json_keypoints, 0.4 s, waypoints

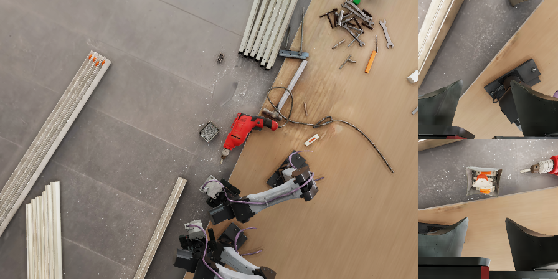R 174 46 167, 42 6 -91, 8 -100 -2, 69. L 130 251 179, 33 -25 -91, -59 -81 1, 87. Camera 340 -57 1449, 3 -3 -100, -75 -66 0
{"right": {"points": [123.8, 39.0, 275.7, 170.5, 89.8, 168.0, 177.8, 1.6, 166.0]}, "left": {"points": [90.9, 280.5, 287.9, 98.8, 207.6, 179.0, 161.8, 293.7, 178.1]}}

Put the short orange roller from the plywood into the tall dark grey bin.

{"right": {"points": [113.0, 34.1, 279.0, 160.1, 92.2, 171.1, 167.4, -14.1, 169.6]}, "left": {"points": [90.9, 280.4, 287.8, 98.6, 207.2, 179.0, 161.8, 293.6, 178.0]}}
